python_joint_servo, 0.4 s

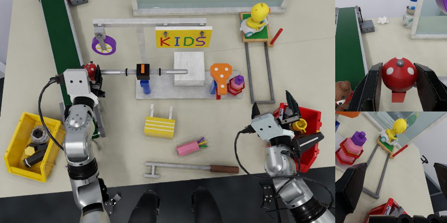R joints -6 -73 4 -27 35 29 -15, 357 -253 158, 99 2 -17, 13 -71 70, 81. L joints -52 26 11 -1 -19 61 -1, 449 208 170, 96 -1 -27, -1 -100 0, 34. Camera 138 14 821, 28 0 -96, -2 -100 0
right.servo_j([-0.110, -1.281, 0.071, -0.475, 0.611, 0.512, -0.263])
right.gripper.move(0.081)
left.servo_j([-0.906, 0.455, 0.189, -0.018, -0.324, 1.062, -0.012])
left.gripper.move(0.034)

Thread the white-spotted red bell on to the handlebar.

right.gripper.move(0.082)
left.servo_j([-0.917, 0.454, 0.189, -0.015, -0.320, 1.058, -0.010])
left.gripper.move(0.023)
